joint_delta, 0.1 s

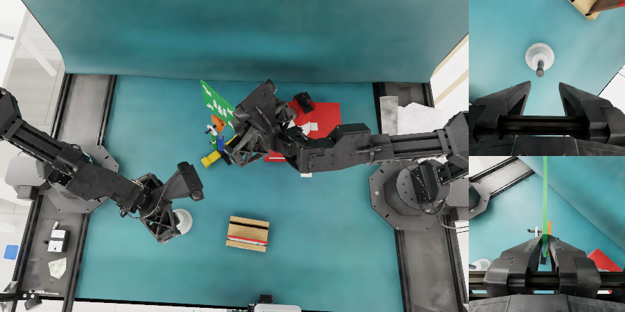R joints 7 2 0 132 -58 -116, 65 21 331, 56 60 -57, 74 -67 3, 5. L joints -25 -12 28 -175 -67 124, -114 176 175, 2 -15 -99, -87 -49 6, 35. Camera -254 9 988, 34 2 -94, 5 -100 0

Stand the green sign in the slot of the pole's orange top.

R471523476524506486495 L502525508500495498499
